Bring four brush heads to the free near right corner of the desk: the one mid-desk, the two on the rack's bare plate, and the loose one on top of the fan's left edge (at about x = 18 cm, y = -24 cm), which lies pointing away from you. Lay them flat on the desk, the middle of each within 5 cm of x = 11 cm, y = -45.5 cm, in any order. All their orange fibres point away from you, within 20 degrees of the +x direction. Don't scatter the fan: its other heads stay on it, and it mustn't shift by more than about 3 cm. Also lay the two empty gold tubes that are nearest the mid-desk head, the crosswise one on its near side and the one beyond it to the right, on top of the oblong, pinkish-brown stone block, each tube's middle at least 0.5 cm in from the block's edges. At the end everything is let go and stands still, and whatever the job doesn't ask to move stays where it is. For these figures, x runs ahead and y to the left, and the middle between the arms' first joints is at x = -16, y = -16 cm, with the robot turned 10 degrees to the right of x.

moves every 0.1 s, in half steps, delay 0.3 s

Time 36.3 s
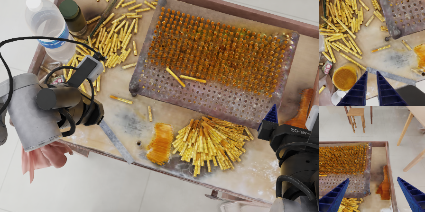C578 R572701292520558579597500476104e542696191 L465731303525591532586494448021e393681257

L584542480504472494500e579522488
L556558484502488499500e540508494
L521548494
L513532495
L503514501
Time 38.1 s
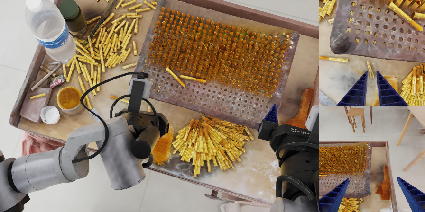C578 R572701292520558579597500476104e542696191 L494746299519587545598487484022e421694253

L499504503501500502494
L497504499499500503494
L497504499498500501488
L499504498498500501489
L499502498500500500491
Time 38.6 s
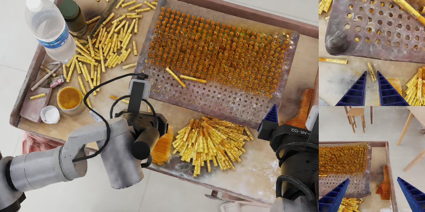C578 R572701292520558579597500476104e542696191 L494749299519587546598487483022e419693253

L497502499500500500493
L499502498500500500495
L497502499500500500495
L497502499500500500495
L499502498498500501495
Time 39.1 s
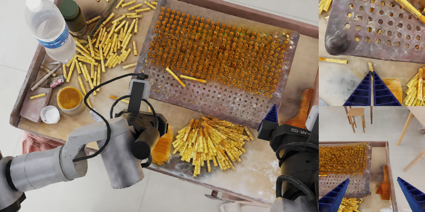C578 R572701292520558579597500476104e542696191 L494749299519587546598487483006e419693254

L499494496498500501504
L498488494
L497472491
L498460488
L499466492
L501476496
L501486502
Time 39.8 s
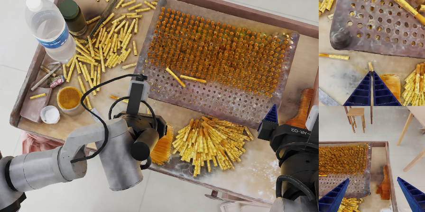C578 R572701292520558579597500476104e542696191 L494746297519588544598487484006e419693254

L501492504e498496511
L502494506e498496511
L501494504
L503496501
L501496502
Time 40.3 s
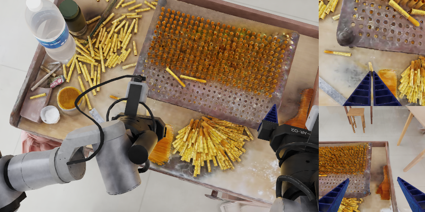C578 R572701292520558579597500476104e542696191 L493743296519588544598487484006e419693254

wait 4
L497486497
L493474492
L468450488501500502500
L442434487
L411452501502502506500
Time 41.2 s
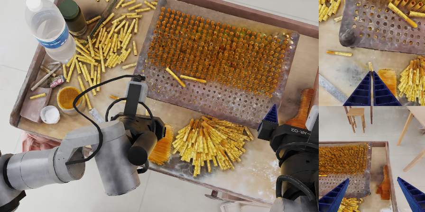C578 R572701292520558579597500476104e542696191 L493740295519587545598487483006e418692255

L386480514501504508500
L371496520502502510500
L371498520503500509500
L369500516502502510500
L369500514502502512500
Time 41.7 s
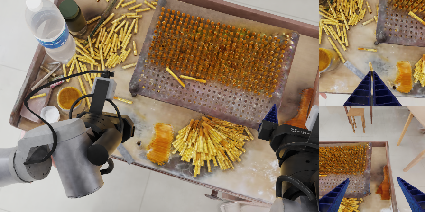C578 R572701292520558579597500476104e542696191 L472731296515588545598493481006e403687255

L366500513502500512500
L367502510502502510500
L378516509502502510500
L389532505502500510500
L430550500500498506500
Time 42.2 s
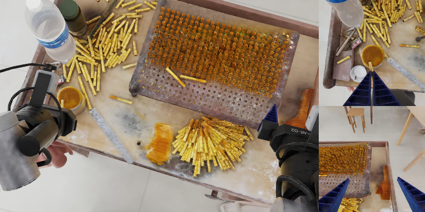C578 R572701292520558579597500476104e542696191 L439731300509588547598502479006e376670246

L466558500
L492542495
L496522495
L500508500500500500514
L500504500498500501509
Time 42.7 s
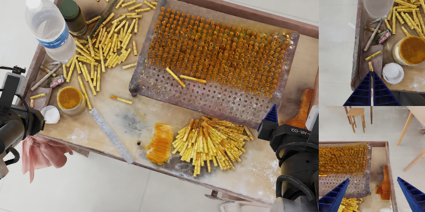C578 R572701292520558579597500476104e542696191 L422740301504587548597507478006e367659236

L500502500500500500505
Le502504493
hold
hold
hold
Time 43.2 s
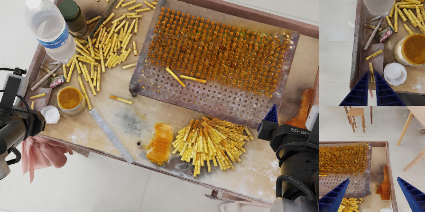C578 R572701292520558579597500476104e542696191 L421741301504588548597507478015e367660236

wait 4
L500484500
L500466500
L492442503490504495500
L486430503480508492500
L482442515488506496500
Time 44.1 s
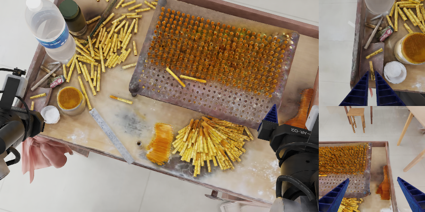C578 R572701292520558579597500476104e542696191 L421740300504588548597507479015e367658236

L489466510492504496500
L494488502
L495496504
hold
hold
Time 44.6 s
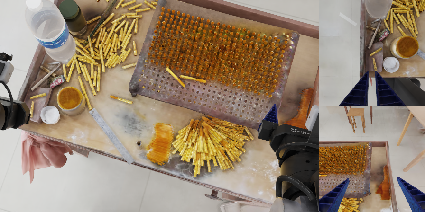C578 R572701292520558579597500476104e542696190 L419728301510593537597499474015e362643241

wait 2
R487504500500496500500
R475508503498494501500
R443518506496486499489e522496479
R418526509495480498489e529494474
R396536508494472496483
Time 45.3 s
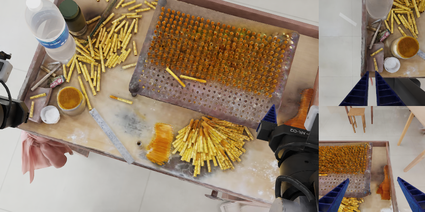C578 R571702292519558579597500477104e542696190 L419728301510593536597499474015e362642241

R385538510493470498488
R383540511493470498483e515496501
R381540512493470498488e528494507
R385540510492470495483
R383538511494470496488
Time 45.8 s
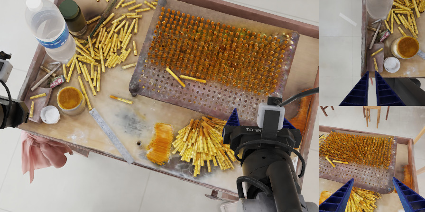C578 R548709295503562578600498497082e543696187 L419728301510593537597499474015e362642241

R381538512494470496482e508496533
R383540511494470496488e516494543
R385540512495468493483
R385540510493470494488
R383540513493470494483e492492560
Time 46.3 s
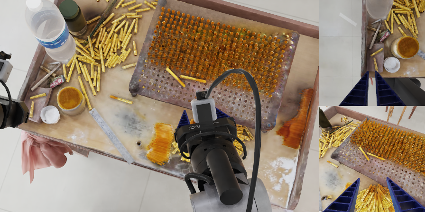C578 R518719298486566573597496523055e546695192 L418728301510593537597500474015e362642241

R388540513495472493489e499486566
R406550515497476492488
R418558519498482494493
R446562522499490496495
R465560521e504486539
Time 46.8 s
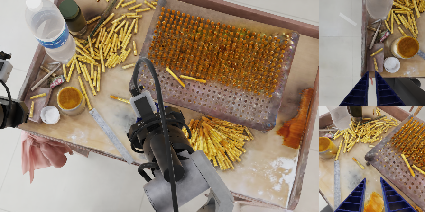C578 R490729301471571565588492547031e545693205 L418728301510593537597500474015e362642241

R484544514e518484538
R493528509
R495512504
R498504501
hold
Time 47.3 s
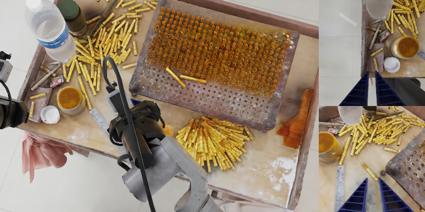C578 R479741306469571563585491553025e542691214 L418728301510593537597500474015e362642241

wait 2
R496504501
R495508504
R493510505e511490519
R495506504e517486524
R499508504
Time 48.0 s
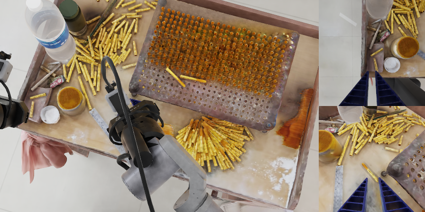C578 R478743306469572562585491553025e542691215 L418728301510593537597500474015e362642241

R499512503
R497512503
R495506504e509488520
R495506504e513484525
R499510504
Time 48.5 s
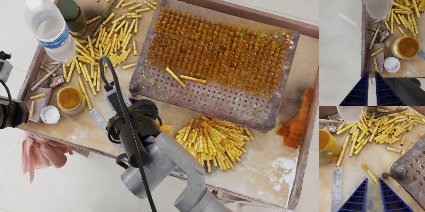C578 R477745307469572562585491553025e543689218 L418728301510593537597500474015e362642241

R497514503
R499510503
R496506501e507490514
R498508501e511488517
R503508501
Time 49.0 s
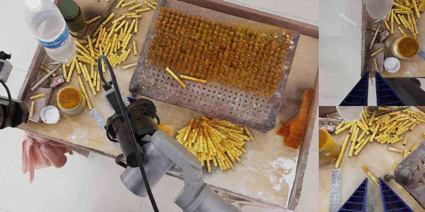C578 R476747308469572562585491553025e544687221 L418728301510593537597500474015e362642241

R504508501
R502508499
R502510499
R500500500
R500500500500500500500
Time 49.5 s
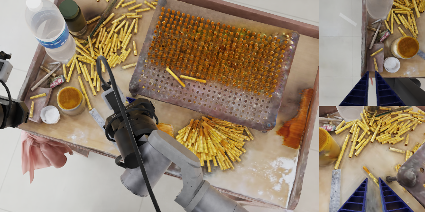C578 R476748309468571563584491553025e545686223 L418728301510593537597500474015e362642241

hold
hold
hold
hold
R507504495
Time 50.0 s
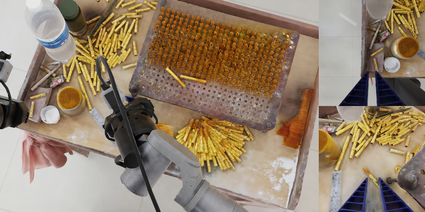C578 R475748309468571563584491553025e545686223 L418728301510593537597500474015e362642241

R511506494497502499500
R507506495497502499494
R505506496497502499494
R503504497497500499488
R503504497499500498489e505496507
R506504498499500498491
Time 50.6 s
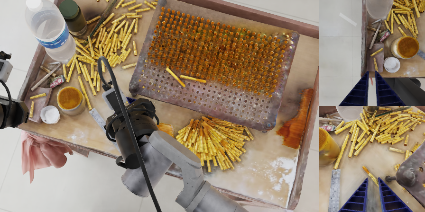C578 R476748309468571563585491553021e545686223 L418728301510593537597500474015e362642241

R504504499499500498494
R504504499498500501495
R503504497498500501495
R504504499499502498495
R504504499499502498495
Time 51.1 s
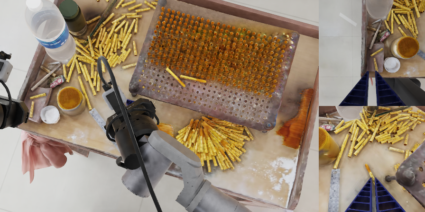C578 R476748309469571563585491553008e546685224 L418728301510593537597500474015e362642241

R501504496498500501504
R500498494
R499490492
R498476488
R493460488
